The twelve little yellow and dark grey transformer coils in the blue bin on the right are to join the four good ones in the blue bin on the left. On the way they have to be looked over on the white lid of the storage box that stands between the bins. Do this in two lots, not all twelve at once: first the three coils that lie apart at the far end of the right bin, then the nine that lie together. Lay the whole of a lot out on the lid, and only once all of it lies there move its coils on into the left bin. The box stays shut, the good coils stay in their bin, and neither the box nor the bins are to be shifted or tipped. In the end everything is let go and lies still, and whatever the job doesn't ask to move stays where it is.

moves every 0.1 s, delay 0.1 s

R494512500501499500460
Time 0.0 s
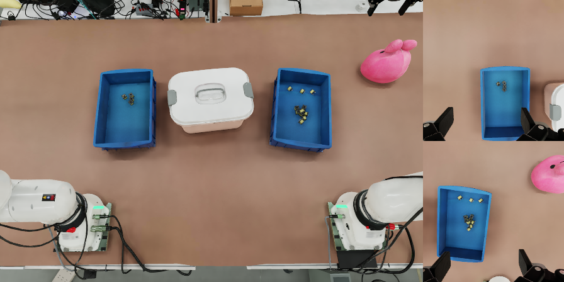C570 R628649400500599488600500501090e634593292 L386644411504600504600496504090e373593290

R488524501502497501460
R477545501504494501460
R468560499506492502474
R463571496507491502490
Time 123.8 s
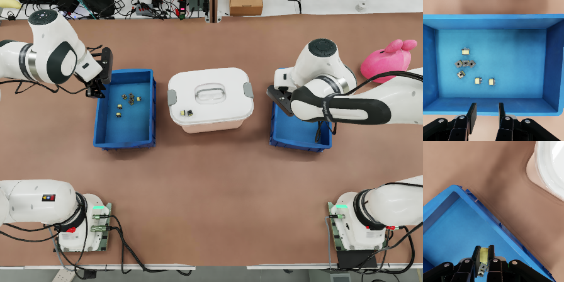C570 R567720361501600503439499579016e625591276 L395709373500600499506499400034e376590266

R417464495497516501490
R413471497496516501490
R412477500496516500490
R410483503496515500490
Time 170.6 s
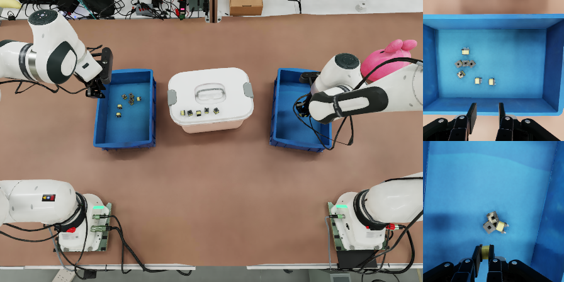C570 R596743366500600500600500507015e627593289 L394709373500600499506499400034e376590266

R465454498499473500490
R461459499499473500490
R459463500499472500490
R456466501499472500490
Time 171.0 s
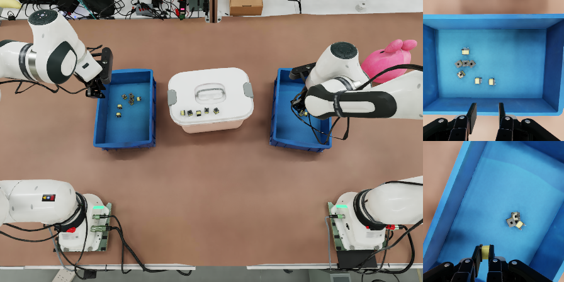C570 R586729364500600501594500533015e627591278 L394709373500600499506499400034e376590266

R455468501499472500490
R453470501499473499490
R452472502498473499490
R450474502498473499490
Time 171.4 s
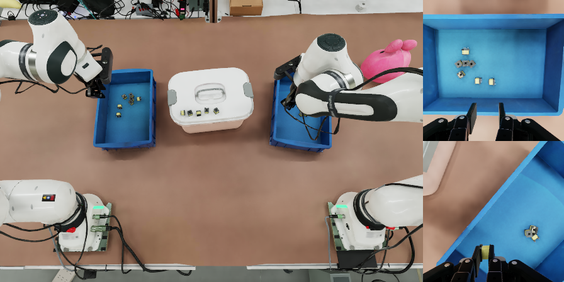C570 R572719363500600501582500557015e627591274 L394709373500600499506499400034e376590266

R450476503498472499490
R449480505499472499490
R447484506498472499490
R446489508498472499490
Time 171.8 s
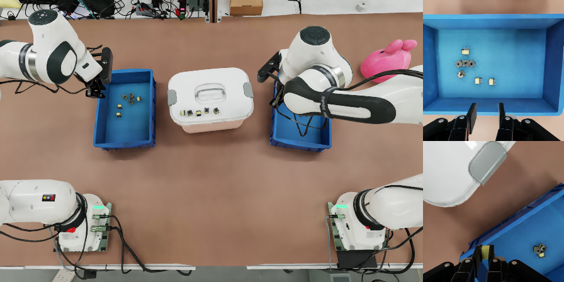C570 R557710360499600502563500577015e625591274 L394709373500600499506499400034e376590266

R445492510498472498490
R445496512499472497490
R445498513499472497490
R443502513499472497490
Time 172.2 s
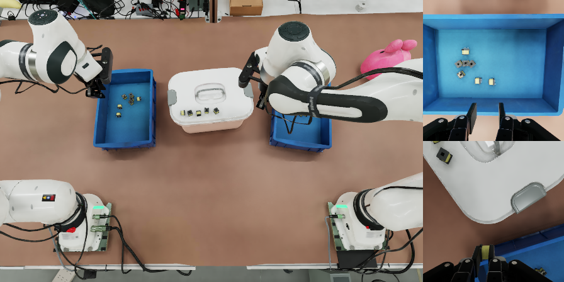C570 R541705357498600501540500592015e622592278 L394709373500600499506499400034e376590266

R443504514499472497490
R443509515499472497490
R442514515499472497490
R446524516499474497490
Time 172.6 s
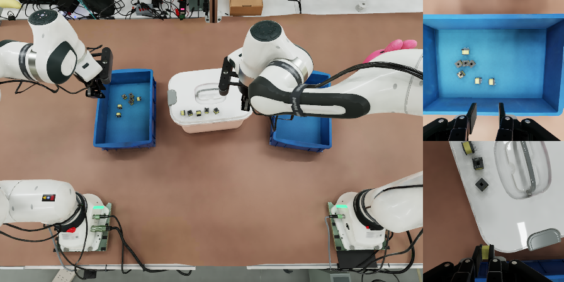C570 R525703355498600501514500599015e617594286 L394709373500600499506499400034e376590266

R451532517499476498490
R465537518499483498490
R477539519499490498490
R486532520500495498490
